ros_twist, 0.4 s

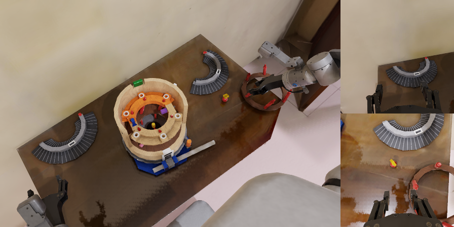R 322 -525 164, 54 10 -83, 14 -99 -3, 39. L 468 216 212, 96 -15 -26, -16 -99 -1, 72. Camera 130 48 901, 37 -31 -88, -65 -76 0

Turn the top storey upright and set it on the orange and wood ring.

right_twist: {linear: {x: -0.045, y: -0.075, z: -0.183}, angular: {x: -0.07, y: 0.10, z: -0.28}}
right_gripper: {position: 0.040}
left_twist: {linear: {x: 0.000, y: 0.000, z: 0.000}, angular: {x: 0.00, y: 0.00, z: 0.00}}
left_gripper: {position: 0.072}
